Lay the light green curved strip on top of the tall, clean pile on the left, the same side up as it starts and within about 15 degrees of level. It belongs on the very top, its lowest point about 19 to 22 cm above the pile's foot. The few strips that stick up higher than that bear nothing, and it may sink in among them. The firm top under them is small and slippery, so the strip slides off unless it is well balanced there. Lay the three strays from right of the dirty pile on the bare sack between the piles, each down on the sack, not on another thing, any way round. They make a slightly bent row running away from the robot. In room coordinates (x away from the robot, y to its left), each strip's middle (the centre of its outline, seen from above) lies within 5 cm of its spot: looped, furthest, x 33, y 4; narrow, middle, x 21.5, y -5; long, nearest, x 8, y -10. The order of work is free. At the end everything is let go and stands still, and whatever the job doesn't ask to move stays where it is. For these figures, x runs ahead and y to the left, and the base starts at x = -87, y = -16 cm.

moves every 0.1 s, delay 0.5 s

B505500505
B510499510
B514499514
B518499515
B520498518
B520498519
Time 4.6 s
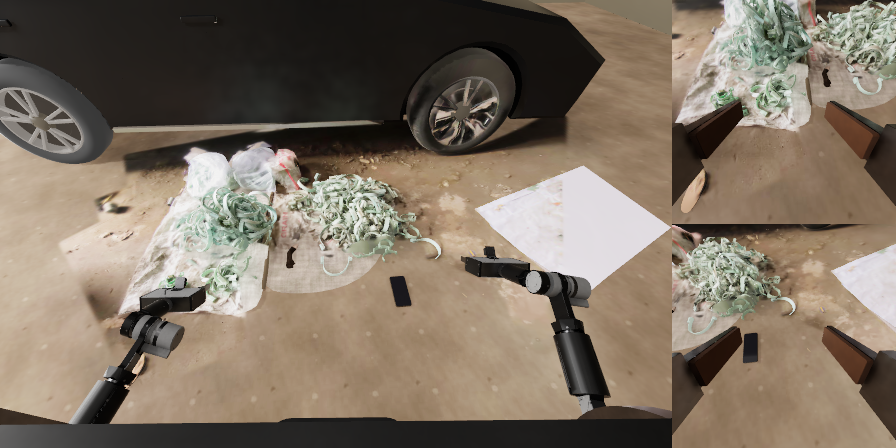C548 R614702393498570571600504499074e620661257 L382712374499569572600500502074e378663235 E500548

B521498519
B521498519
B521497519
B521497519
B520497519
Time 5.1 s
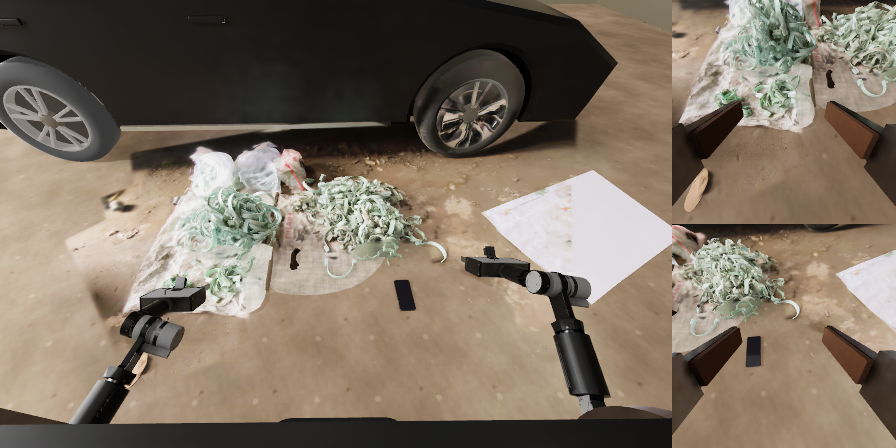C548 R615705397497570571600504500074e623664260 L384715376498569572600500503074e381666237 E500548

B520497519
B520498519
B520498519
B520498519
B520498519
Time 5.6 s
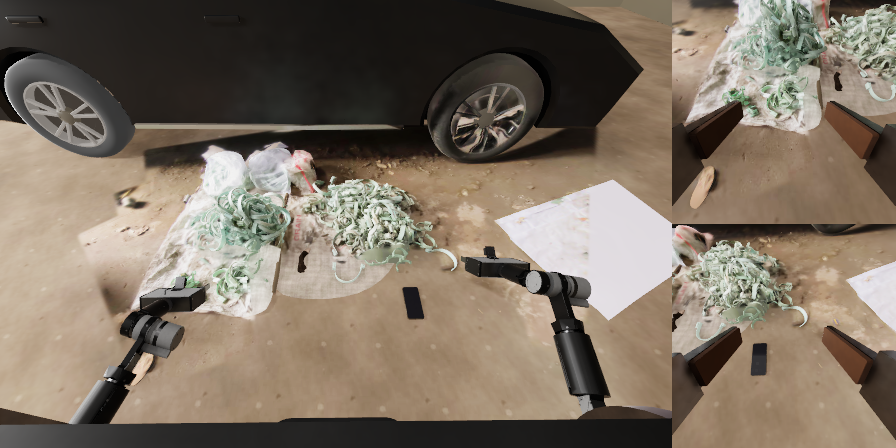C548 R614704394498570571600504500074e621662257 L382714373499569572600500503074e379665234 E500548

B521498519
B521498519
B521498519
B521498519
B520499519
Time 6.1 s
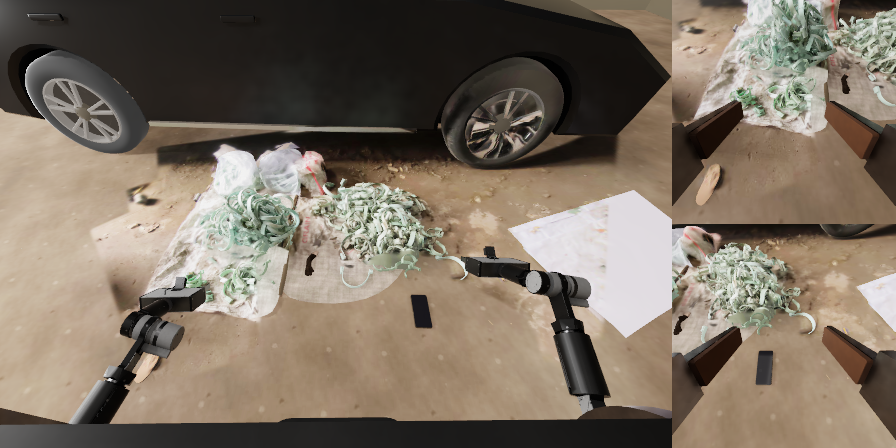C548 R611703393498570571600504500074e618662256 L379713372498569572600500503074e376664233 E500548

B520499519
B520499519
B521500519
B521500519
B521500519
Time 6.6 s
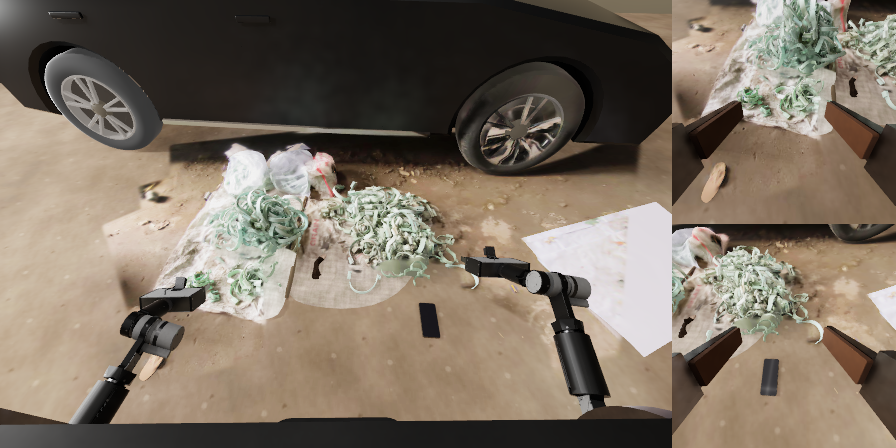C548 R613702396497570571600504500074e621661259 L381712373498569572600500503074e379663234 E500548

B521500519
B521500519
B521500518
B521499518
B520499519
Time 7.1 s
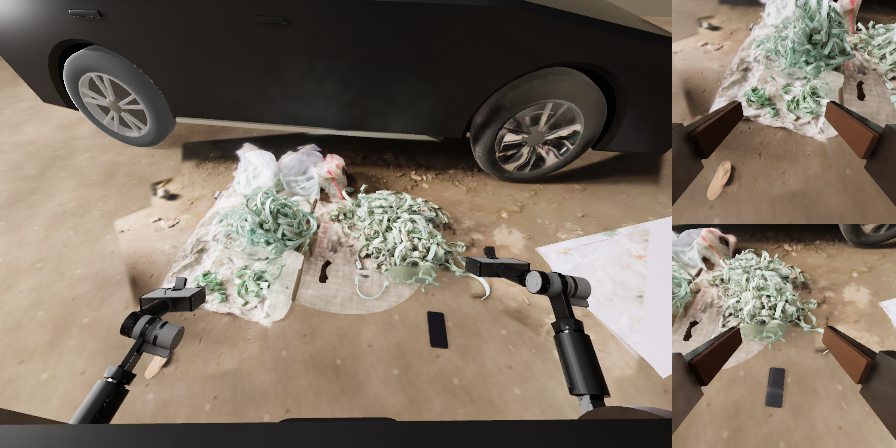C548 R614704395498570571600504499074e621662257 L382713374499569572600500502074e379664235 E500548

B520499519
B520500519
B521500519
B521500519
B516500514
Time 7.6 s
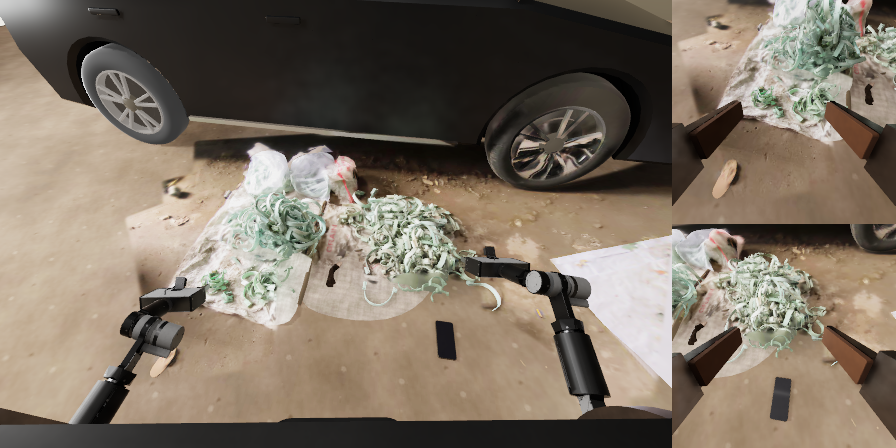C548 R613702393498570571600504499074e620660256 L381712373499569572600500502074e378663234 E500548

B511500509
B506500505
hold
hold
hold
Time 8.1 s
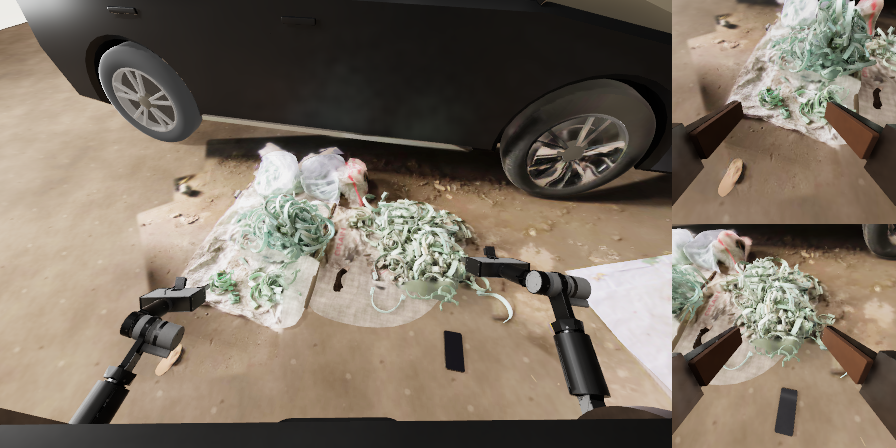C548 R611702394498570571600504499074e617661255 L379712374499569572600500502074e375663235 E500548

hold
R494502501e499500501
R478507503499498502500e497500505
R456513506498495505500e493499510
R436519507498492506500e489499514
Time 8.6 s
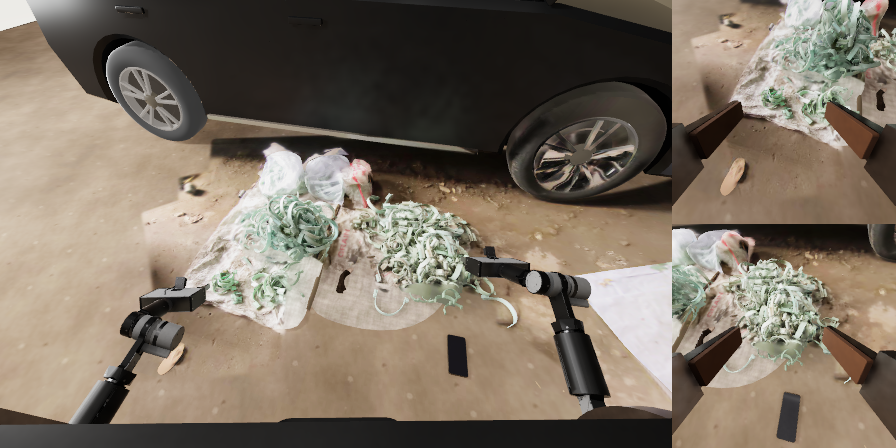C547 R618700393499570571600504498074e622659257 L386710375500569572600500501074e381661237 E500548

R420523505497491507500e487498517
R410527501496490507500e485497521
R405530496495489506500e483495524
R405533491494489505500e482493527
R411535486494490504500e482492529
R422536482494491501500e482490529
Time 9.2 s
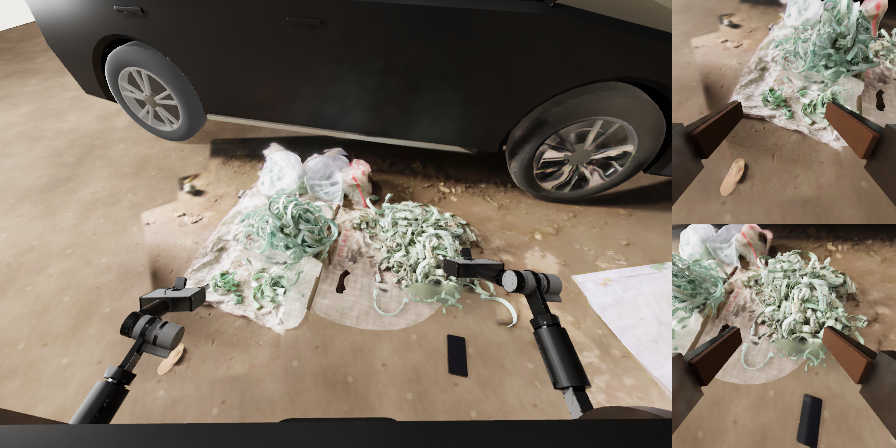C547 R591709395485572568599513508074e618658262 L386710375500569572600499501074e381661237 E500548

R436538482494491499500e481488530
R453537486496493497500e482487529
R471535491497495494500e483486529
R488532498498497493500e484485528
R502526507500499492500e486484526
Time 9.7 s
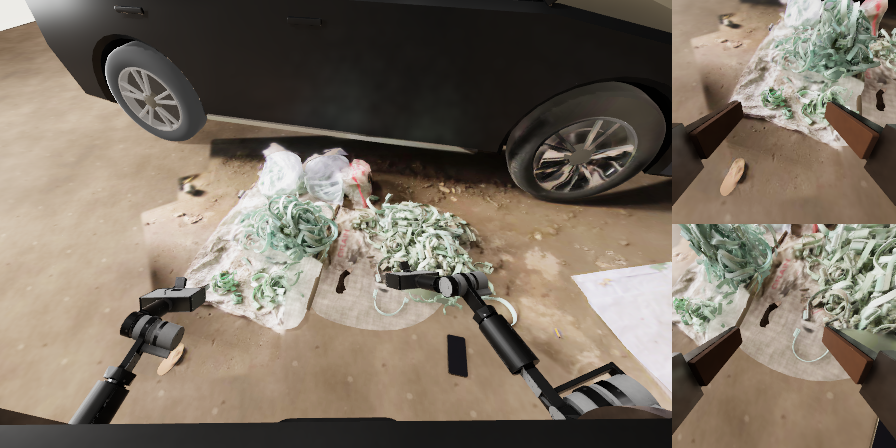C547 R543727389468577555594523524074e609654276 L386710375500569572600499501074e381661236 E500548

R512519514502500491500e487484524
R518512520504500492500e489485521
R522506523504501493500e490487518
R522502523504501494500e491489514
R516499519503501495500e493491511
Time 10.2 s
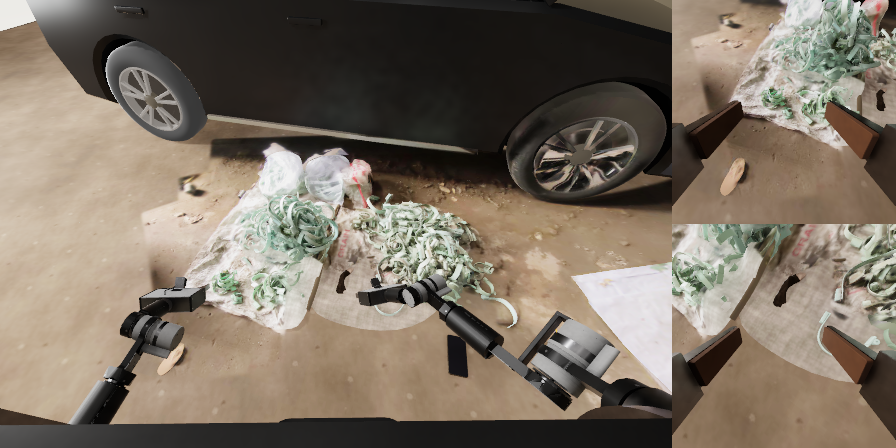C547 R531745386472583549594515530074e601647290 L386710375500569572600499501074e381661236 E500548

R510498511502501497500e496494507
R503498505e499498502
hold
hold
hold
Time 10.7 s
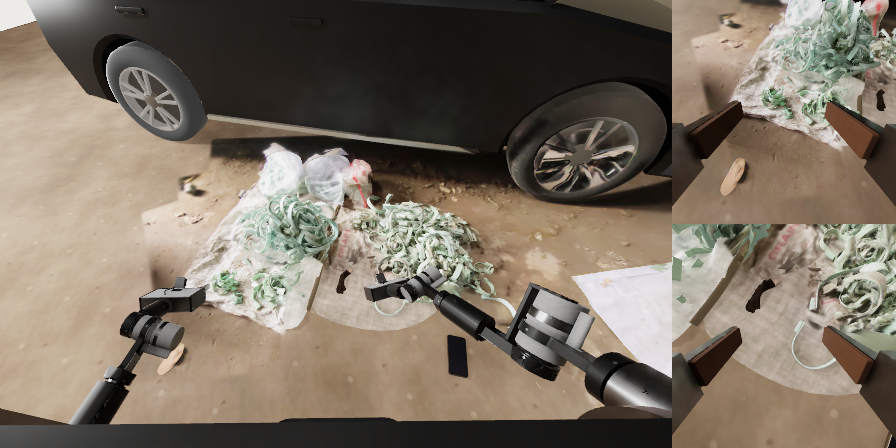C547 R541749397483582554596501529074e597641298 L386710375500569572600499501074e381661236 E500548

hold
R500506500 L500501500
R500513500 L500502500
R500515499 L500502500
R500510499
R499510498 L500502500
R501514500 L500503500
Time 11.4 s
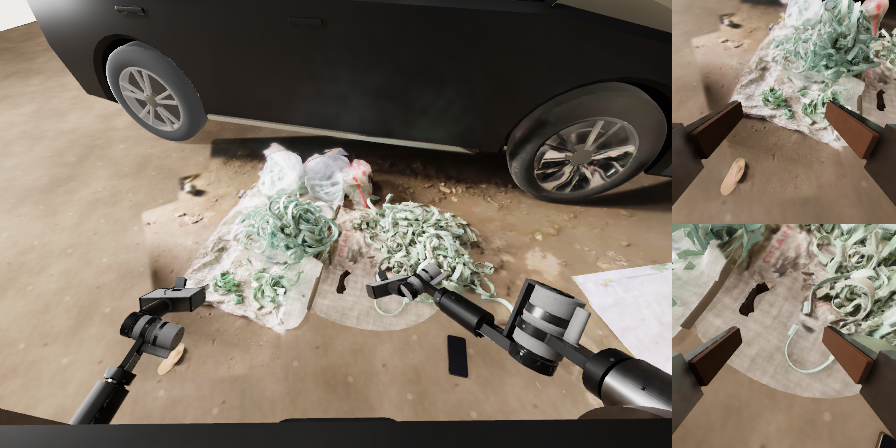C547 R542749398484582555596500529074e594640299 L386710375500569572600499501074e381661236 E500548

R501516500 L500503500
R501512500 L500503500
R501512499 L501503501
R501514499500499500500e490506501 L501503500
R500515500e491508502 L500503500
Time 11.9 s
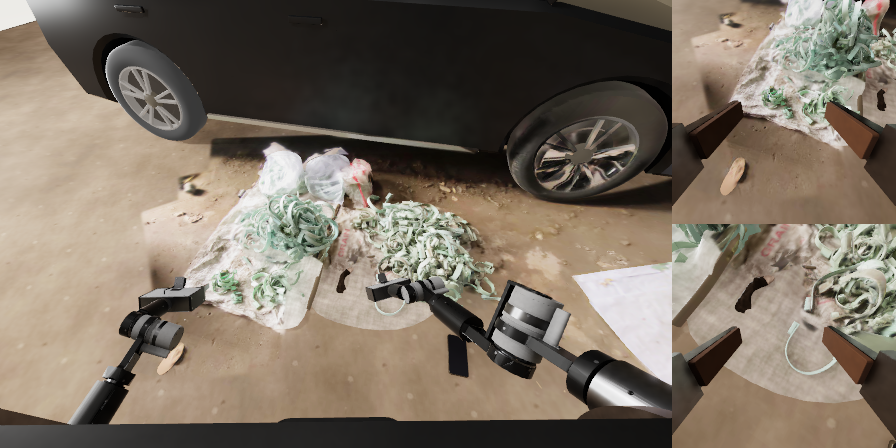C547 R542754398484582555596500528074e584639298 L385710375499569572600499501074e381662236 E500548

R499512499 L500502500
R501512500 L500503501
R501513499 L500503501
R501514500 L500503500
R500512500 L501502500
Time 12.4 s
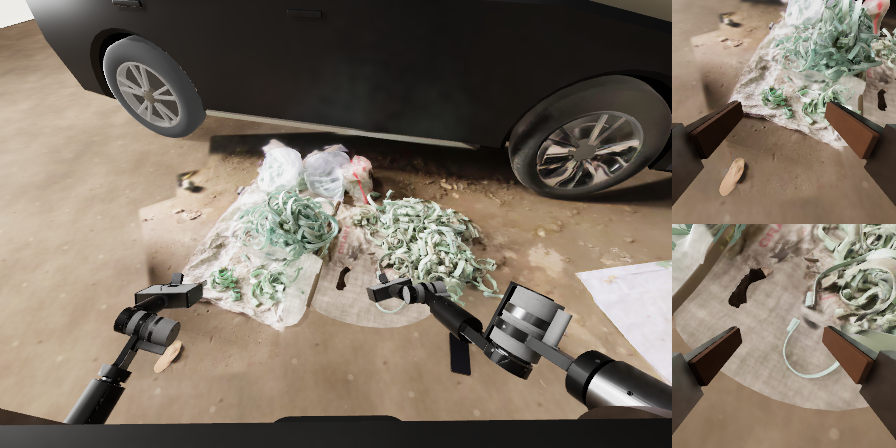C549 R543757394483582555595500530074e583641294 L386707370499569572600499502074e381665232 E500548

R500511500 L501502500
R501510500 L500502500
R501510500 L500503501
R500509500
R500508500
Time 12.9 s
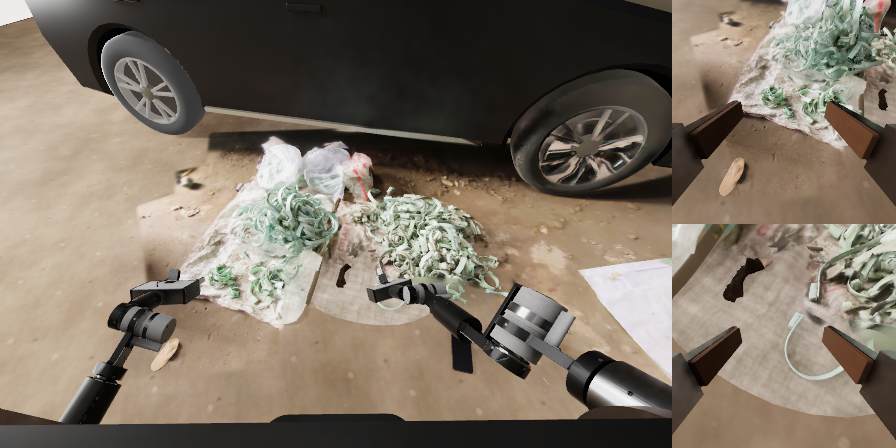C548 R538758396483582555596500529074e578641296 L381702373499569572600499501074e375665236 E500548

R500507500 L500499500
R500505500
R501505500
R500505500 L500499499
R500505500
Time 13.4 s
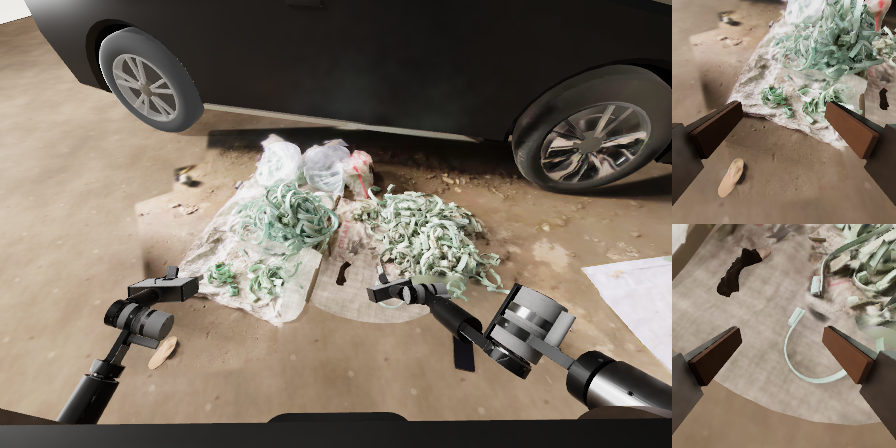C547 R539756396483582555596500529074e579640296 L382698374500569572600499501074e375663237 E500548

R500504500
R500504500
R500504500
R500504500
R500503500
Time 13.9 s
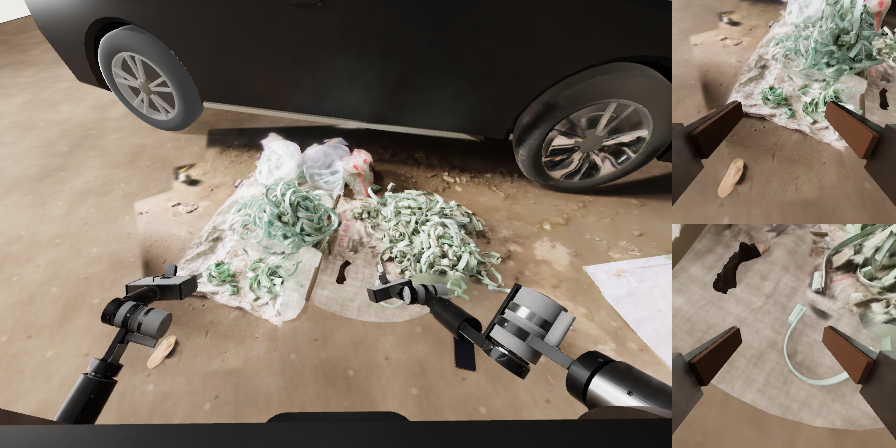C548 R539755395483582555596500529074e578639295 L381694373500569572600499501074e374662237 E500548

R500503500499499500500 L500500500
R500503500
R501503501
R500503500
R500503500
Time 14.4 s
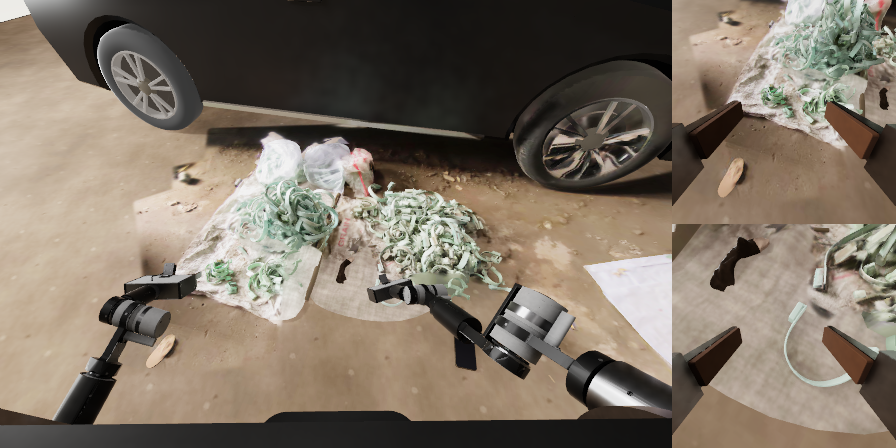C549 R539757394483582555596500529074e578640294 L382694371500569572600499501074e374664236 E500548

R500503500
R500503500
R500503500 L500500500
R500503500
hold
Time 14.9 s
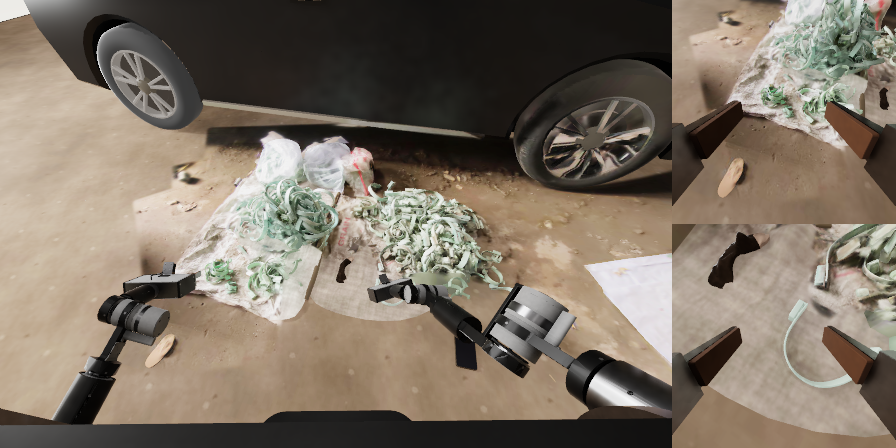C549 R539757394483582554595500530074e578639294 L382693371500569572600499501074e374664236 E500548

hold
hold
hold
R500506500500501500460
R500511500501501500460
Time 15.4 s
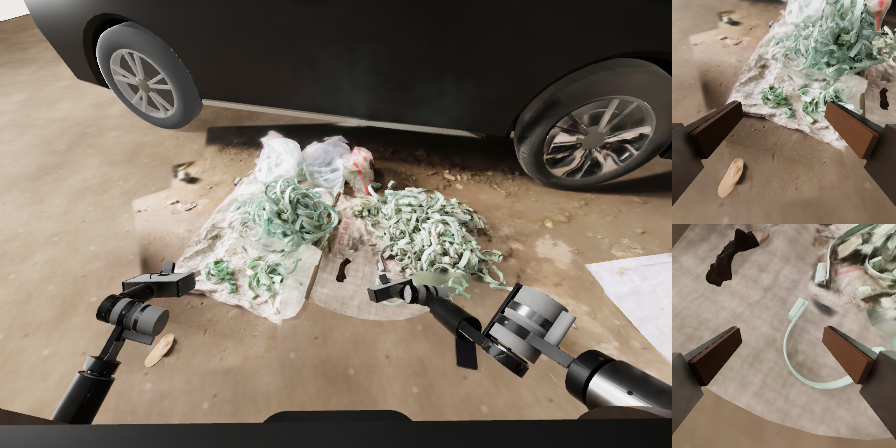C548 R541752392482582554595500531074e579634293 L383687369499569572600499502074e376659234 E500548

R500510500501501500477
R500510500500501500492
R500510501
R500510500
R500507500 L500498500
R500506500 L500497500
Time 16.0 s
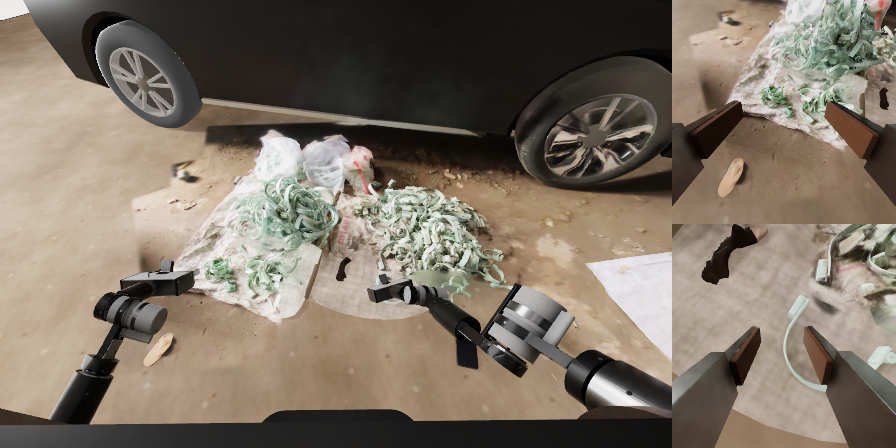C548 R541753392483582555596500529034e579635293 L383685369499569572600499502074e376659235 E500548

R500507500 L500497500
R500507500 L500497500
R500506500 L500498500
R500505500 L500498500
R501505500 L500498500
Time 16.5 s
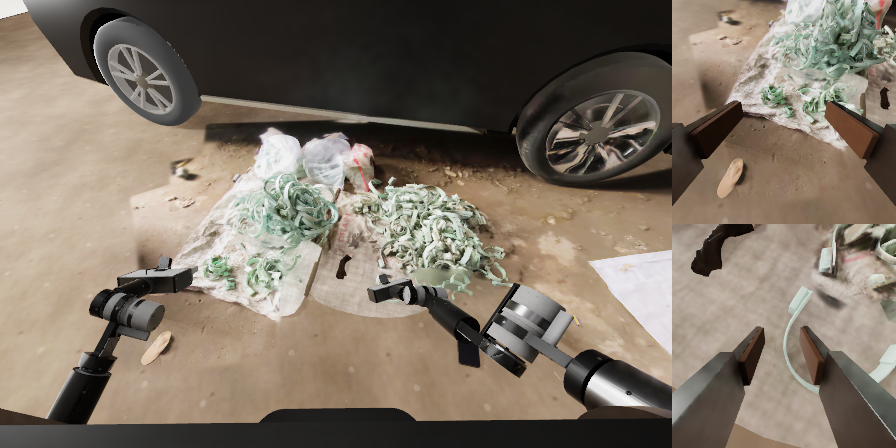C548 R538755396483582555596500529032e575637297 L380685372499569572600499502074e373662239 E500548

R501505500 L500498500
R500505500 L500498500
R500504500
R500503500
R500503500
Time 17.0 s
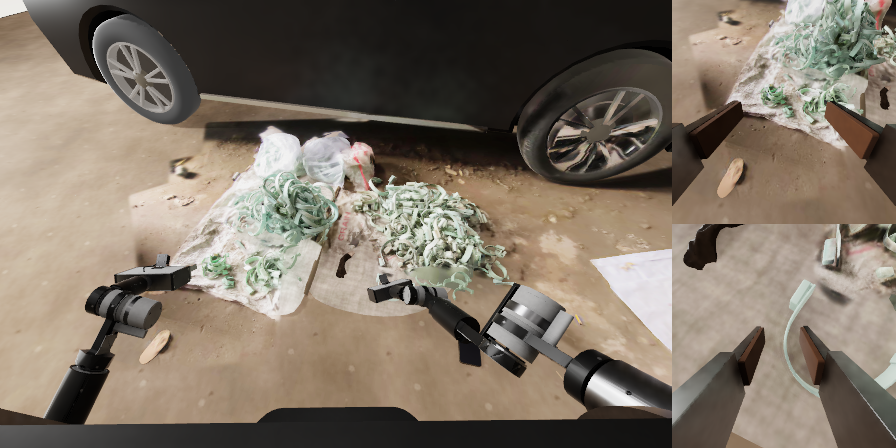C548 R538762397483582555596500529032e575644298 L380688373499569572600499502074e373668241 E500548

R500504500
R500503500
R500503500
R500503500
R500503500
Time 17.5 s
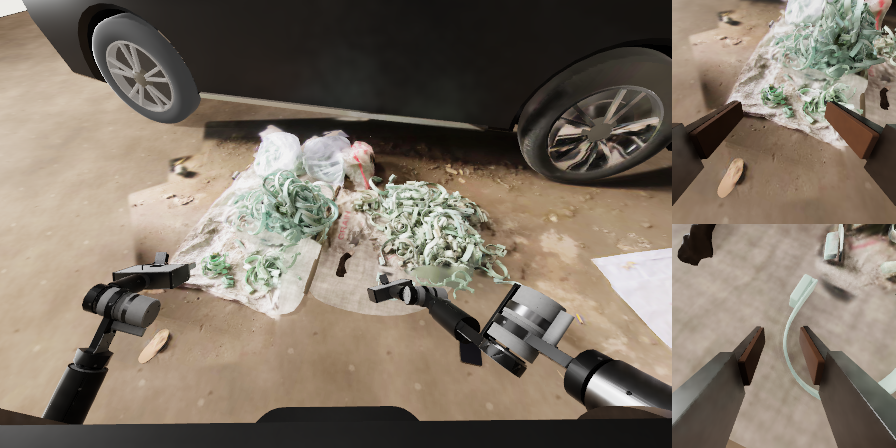C548 R539757396483582555596500529032e577638297 L381681372499569572600499502074e374663241 E500548

R500503500
R500503500
R500503500
R500503500
R500503500
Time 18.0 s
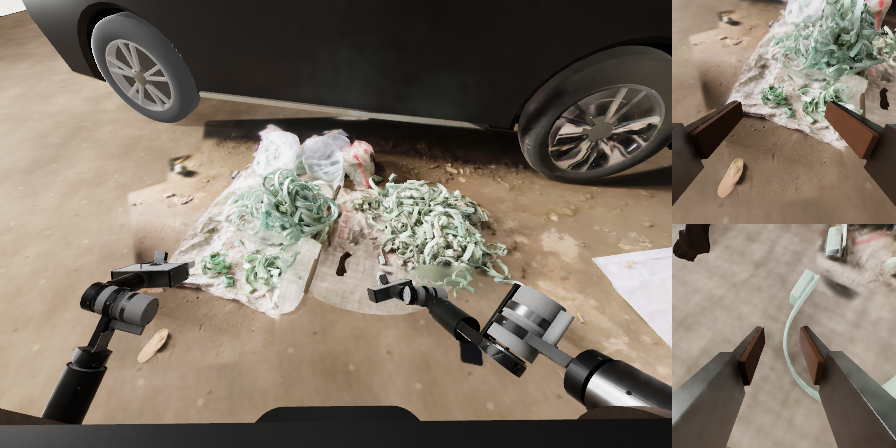C548 R543752400484582555596500528032e580633300 L385675378500569572600499501074e377658247 E500548

R500502500
R500501500500500500468
R500501500500500500468
R500501500500500500490
hold
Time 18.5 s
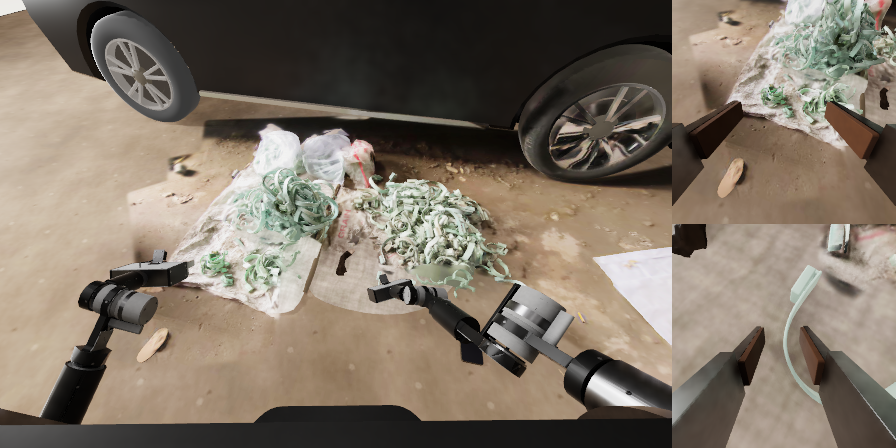C548 R543752400484582555596500528032e580633300 L385673378500569572600499501074e377658248 E500548

hold
hold
hold
hold
hold
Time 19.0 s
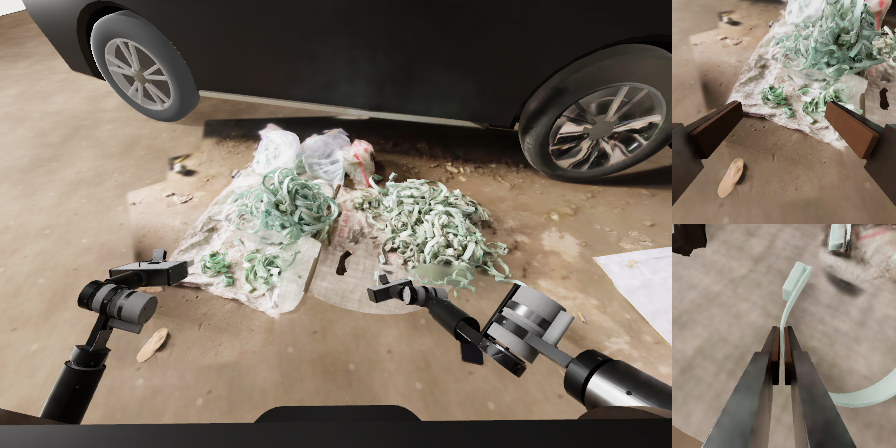C548 R543751400484582555596500528003e580633301 L385673378500569572600499501074e377657248 E500548

hold
R497497503e499498502
R489488509499500502497e502497506
R479475516497500505497e506495510
R474463522496500506497e512494513
R474452526496500505497e518493516
R479444526497500503497e519490519
R486435527497502501497e519488519
R495430528498505500497e518485521
R503427527500508497497e518483521
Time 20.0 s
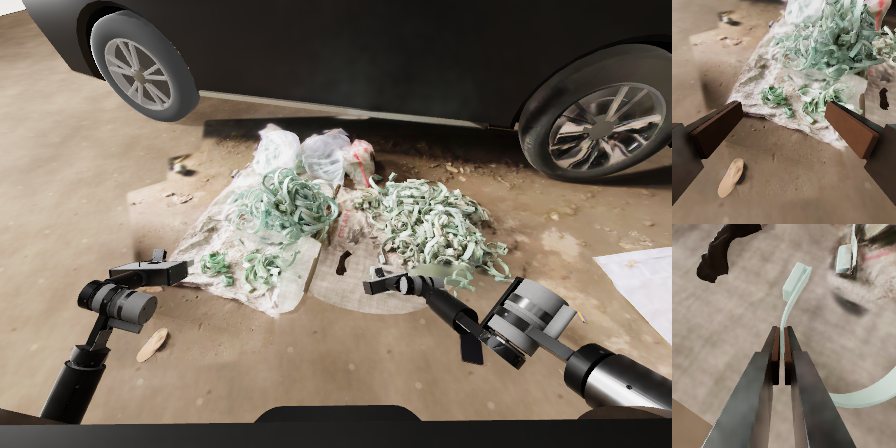C548 R535742405479583551596507528003e582630305 L385673378500569572600499501074e377657248 E500548

R513426524502510495497e518483519
R518427521504511495497e518485517
R520434518505512496497e516485515
R519443514506511497497e513487512
R516456510505509497497e510491509
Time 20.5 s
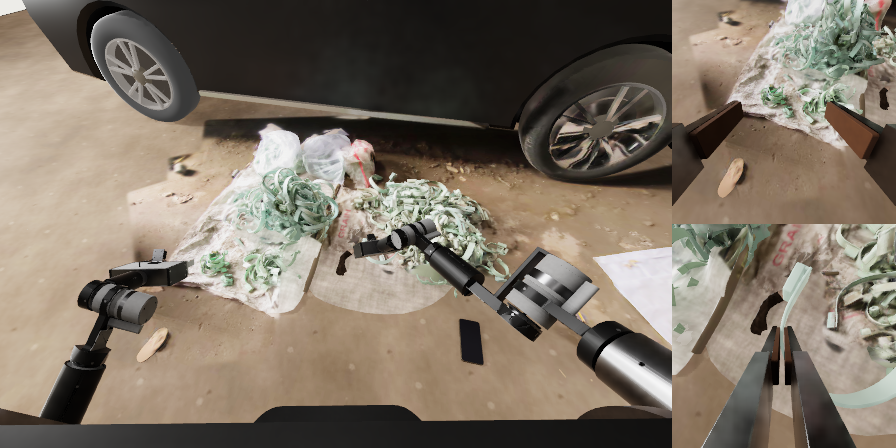C548 R530708418482586548598509520003e591623315 L385673378500569572600499501074e377657248 E500548

R510474505503505498497e505494505
R503490502e503498502
hold
hold
hold
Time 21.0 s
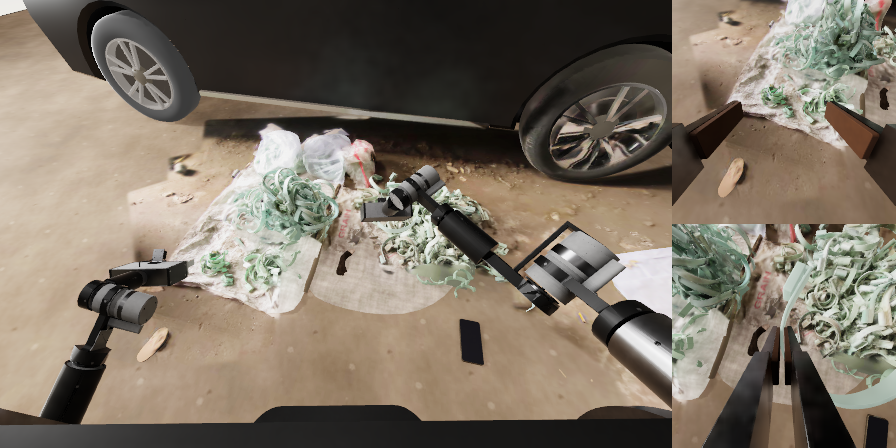C548 R540676426500583556600500501003e598616322 L385673378500569572600499501074e377657248 E500548

hold
B506500505
B511500510
B516500514
B520499515
B521499517
B521499518
B521499518
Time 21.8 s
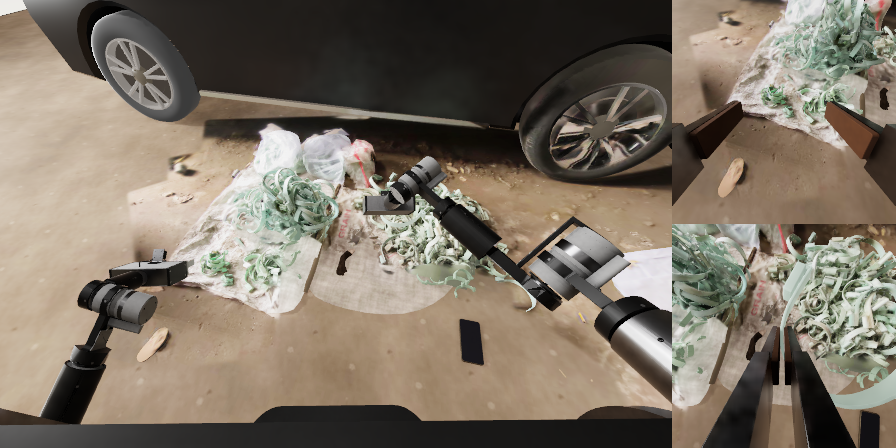C548 R540673427501582557600500500003e598615324 L385673378500569572600499501074e376657248 E500548

B521500519
B521500518
B521500518
B521500518
B521499519
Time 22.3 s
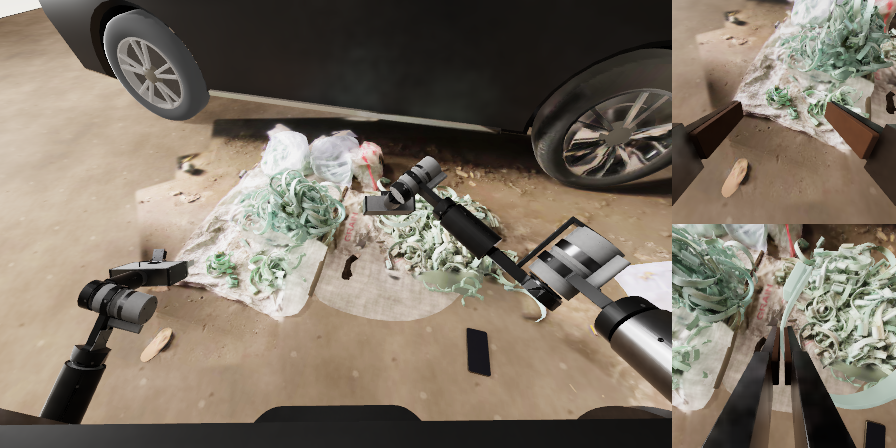C548 R533676421500582557600500501003e593618319 L379676371499569572600499502074e372661241 E500548

B521499519
B521499519
B521499518
B521499518
B521499518
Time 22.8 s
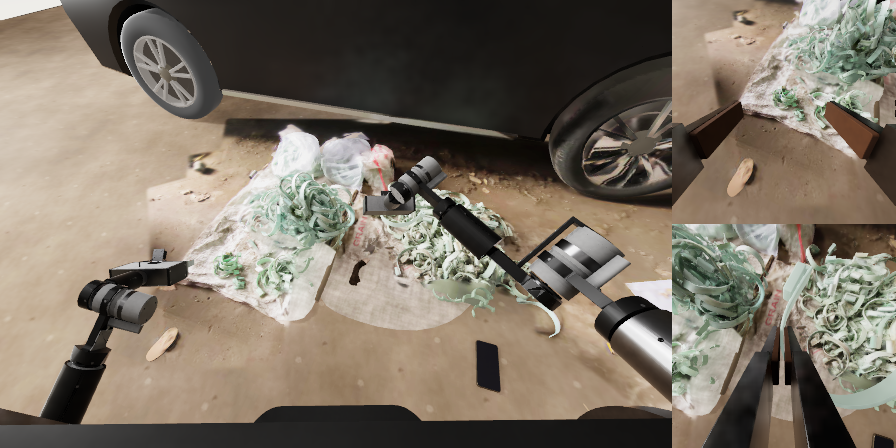C548 R534678424499582557600500502003e595620322 L380678372498569572600499503074e375662242 E500548

B521500518
B521500519
B521500518
B521499519
B521499518
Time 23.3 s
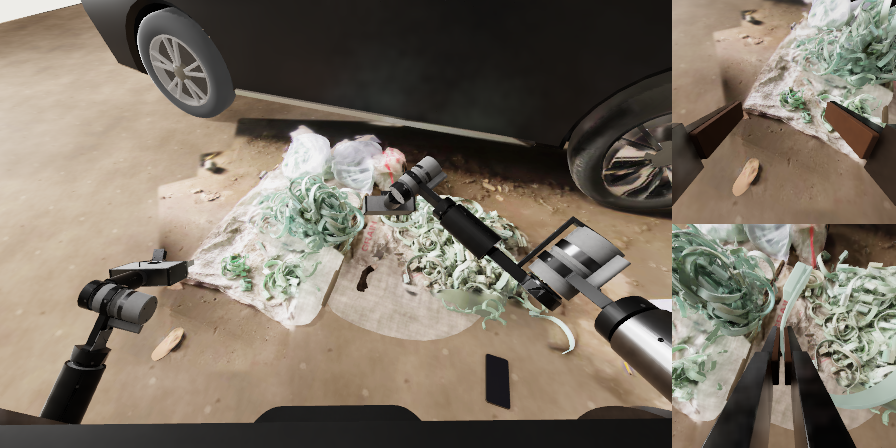C548 R539682427500582557600500500003e598624323 L384682378500569572600499501074e376666248 E500548

B521499518
B522499519
B522499519
B522499519
B521499518
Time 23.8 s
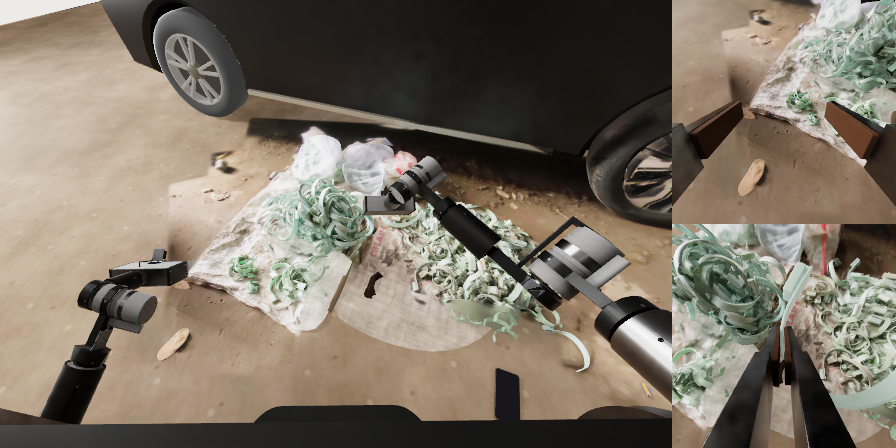C548 R537675424500582557600500500003e596617321 L382675374499569572600499502074e375660244 E500548

B521499518
B521499518
B521499518
B521499518
B521499519
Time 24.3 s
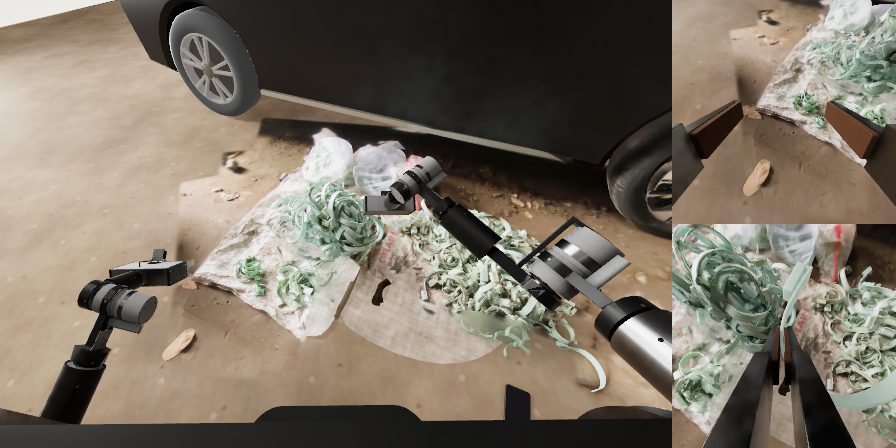C548 R536682425500582557600500501003e595624322 L381682374499569572600499502074e374667244 E500548

B521499519
B521499519
B521499518
B521499518
B521499518
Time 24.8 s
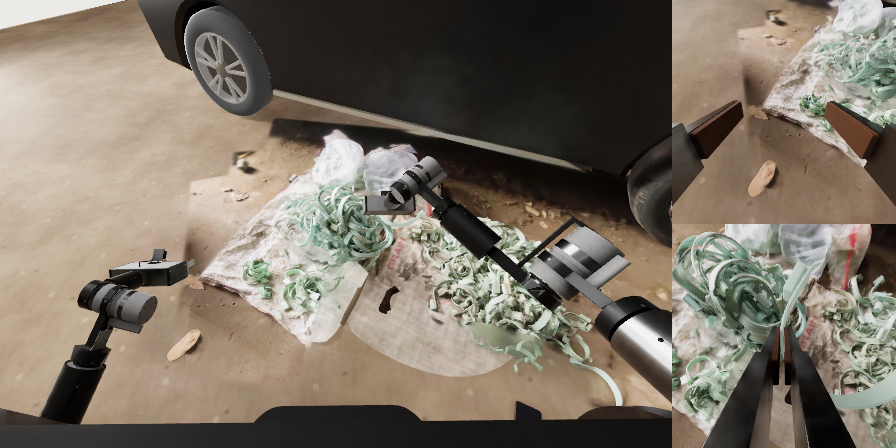C548 R538678429498582557600500503003e600620328 L384678375497569572600499505074e380663245 E500548

B521499518
B521499519
B522499519
B522499518
B522499518
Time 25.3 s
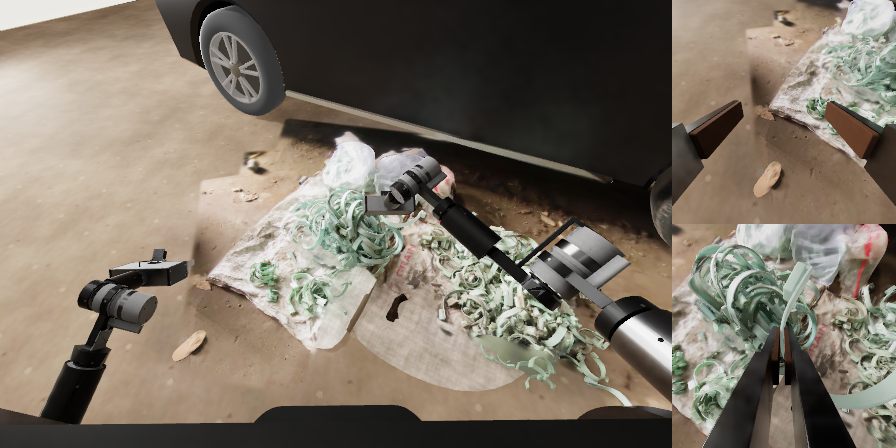C548 R534677425499582557600500502003e595618323 L380676373498569572600499503074e374661243 E500548

B521499518
B521499518
B521499519
B521499519
B521499518
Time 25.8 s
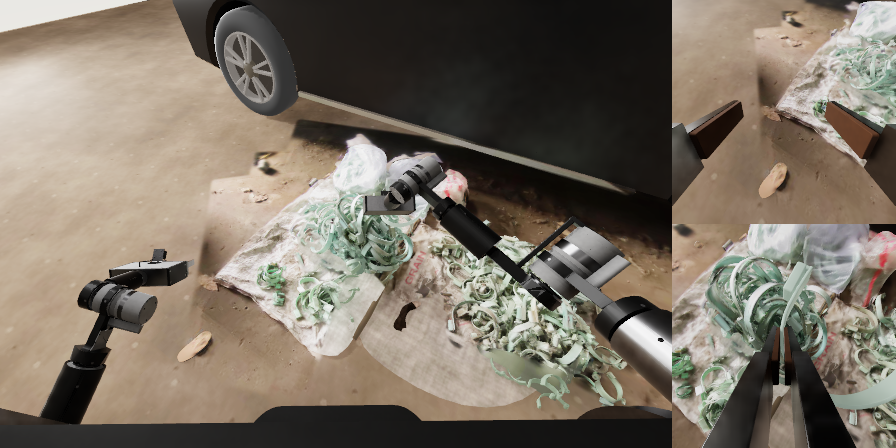C548 R536679423500582557600500501003e595620320 L381678373499569572600499502074e374663242 E500548

B521499518
B521499518
B521499518
B521499519
B521499519
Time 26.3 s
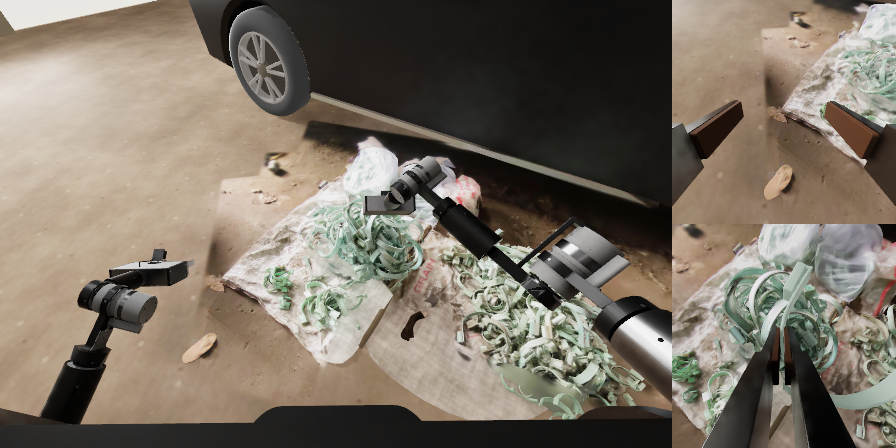C548 R537679421500582557600500501003e597621318 L382679370499569572600499502074e375664240 E500548

B521499519
B522499518
B522499518
B522499518
B521499518
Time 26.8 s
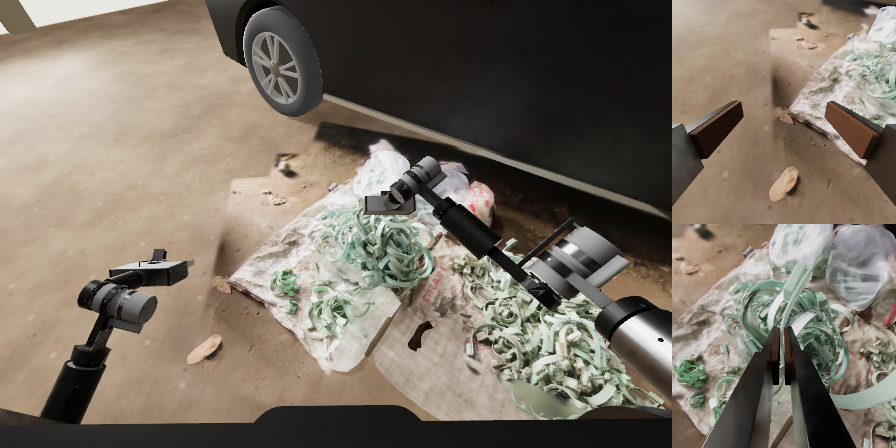C548 R534678423499582557600500502003e595620321 L380678371498569572600499503074e375663241 E500548

B516499514
B511499509
B507499505
hold
hold
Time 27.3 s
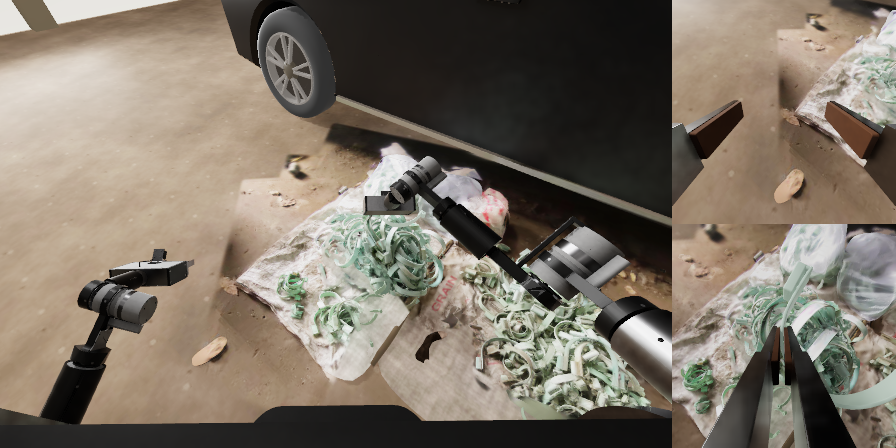C548 R534678423500582557600500501003e595620319 L380678372499569572600499503074e373662242 E500548

hold
hold
hold
R502506500500502500497
R504512499500503500497
